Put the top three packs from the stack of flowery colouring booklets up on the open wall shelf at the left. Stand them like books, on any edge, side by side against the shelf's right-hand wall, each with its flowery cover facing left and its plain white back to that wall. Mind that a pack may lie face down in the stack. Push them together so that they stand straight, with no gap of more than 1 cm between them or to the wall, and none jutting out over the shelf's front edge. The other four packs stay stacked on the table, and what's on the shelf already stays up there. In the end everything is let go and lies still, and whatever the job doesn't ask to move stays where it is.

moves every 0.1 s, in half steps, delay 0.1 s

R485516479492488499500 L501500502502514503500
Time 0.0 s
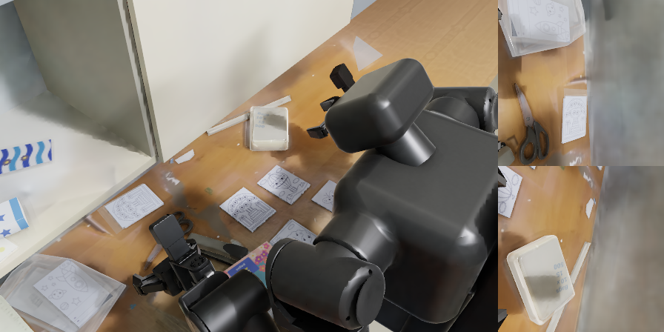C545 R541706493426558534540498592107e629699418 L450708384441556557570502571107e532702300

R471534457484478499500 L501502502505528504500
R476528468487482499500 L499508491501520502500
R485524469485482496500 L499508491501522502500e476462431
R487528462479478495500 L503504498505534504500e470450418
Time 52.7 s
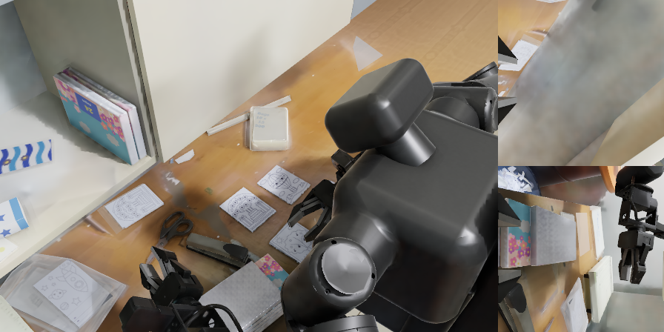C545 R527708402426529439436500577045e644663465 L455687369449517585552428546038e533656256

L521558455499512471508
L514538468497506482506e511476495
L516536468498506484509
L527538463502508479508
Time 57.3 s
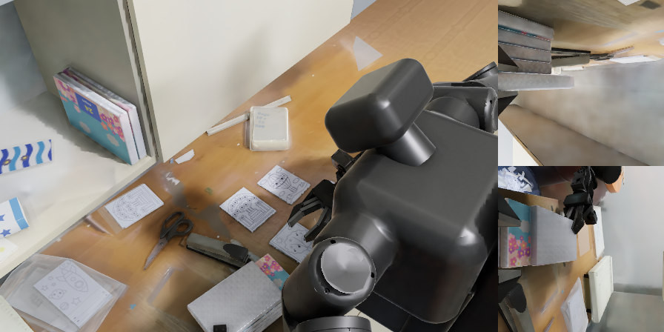C545 R527708402426529439436500577045e644663465 L486722352492500600501400500018e525655256

L503500500500500500483
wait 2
L501476494501500502490
L500450490502498506490
L491444491506492515490
L487452492508488524490
L482458496508484529490e565508507
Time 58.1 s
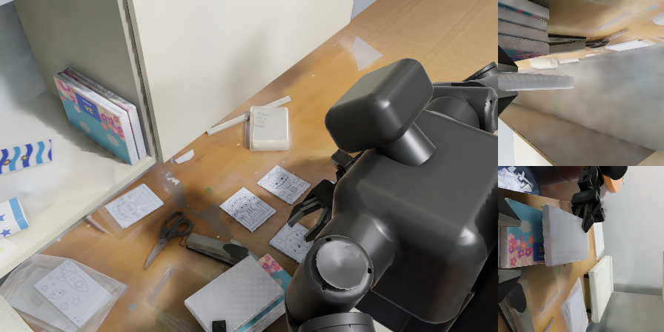C545 R527708402426529439436500577045e644663465 L485713351488496599511401497018e531653255

L480458497510482530490e565516512
L476454501511482532490
L476452501511482532490
L476448501510482530490
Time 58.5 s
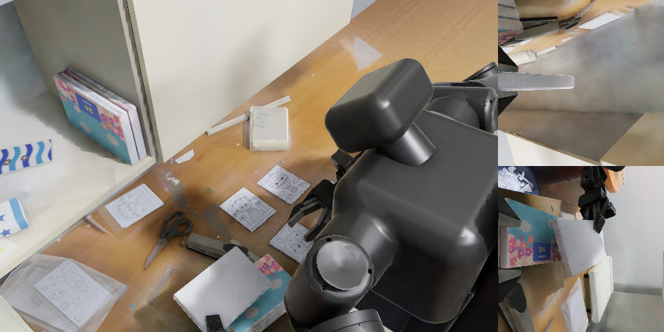C545 R527708402426529439436500577045e644663465 L481704350478486597533406493018e542655257

L477446499510484530490
L479440498510484530490
L478436497510482530490
L480430493510482530490
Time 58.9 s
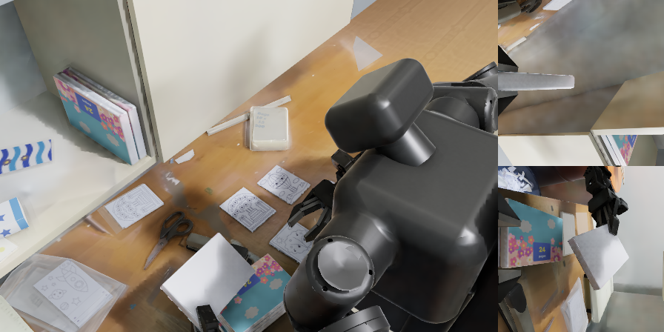C545 R527708402426529439436500577045e644663465 L477693350471474592552415493018e550657260

L483426490510484530490
L488426487508484529490
L489426485508484529490e536506518
L492426486510484530490
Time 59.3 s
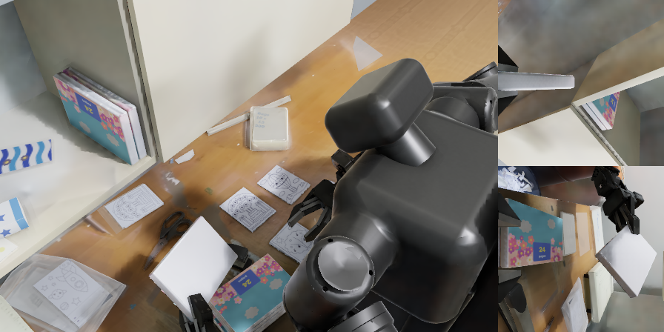C545 R527708402426529439436500577045e644663465 L475679347467462587569428495018e558658264

L491428487510484530490
L489430488510484530490
L489430488509484533490e498510504
L487430489509484533490e490514500
